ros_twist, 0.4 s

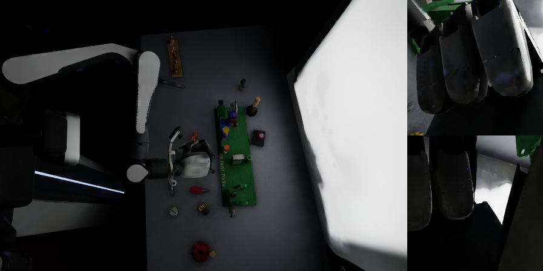R 341 -331 172, -28 38 -88, -95 6 32, 47, tips 32 108 70, 35 36 77, 22 72 5, 35 72 -11, 50 70 -24. L 363 72 83, 13 32 -94, 95 -31 3, 37, tips 36 -102 73, 37 -40 74, 19 -71 12, 34 -70 -2, 41 -78 -26. Camera 358 -130 866, 3 29 -96, 99 -11 0

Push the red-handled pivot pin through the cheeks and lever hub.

right_twist: {linear: {x: 0.000, y: 0.000, z: 0.000}, angular: {x: 0.00, y: 0.00, z: 0.00}}
right_gripper: {position: 0.053}
right_thumb: {thumb_x: 0.000, thumb_y: 0.000, thumb_z: 0.000}
right_index: {index_x: 0.000, index_y: 0.000, index_z: 0.000}
right_middle: {middle_x: 0.000, middle_y: 0.000, middle_z: 0.000}
right_ring: {ring_x: 0.000, ring_y: 0.000, ring_z: 0.000}
right_little: {little_x: 0.000, little_y: 0.000, little_z: 0.000}
left_twist: {linear: {x: -0.034, y: 0.061, z: -0.028}, angular: {x: 0.00, y: 0.00, z: 0.00}}
left_gripper: {position: 0.034}
left_thumb: {thumb_x: 0.000, thumb_y: 0.000, thumb_z: 0.000}
left_index: {index_x: 0.000, index_y: 0.000, index_z: 0.000}
left_middle: {middle_x: 0.000, middle_y: 0.000, middle_z: 0.000}
left_ring: {ring_x: 0.000, ring_y: 0.000, ring_z: 0.000}
left_little: {little_x: 0.000, little_y: 0.000, little_z: 0.000}
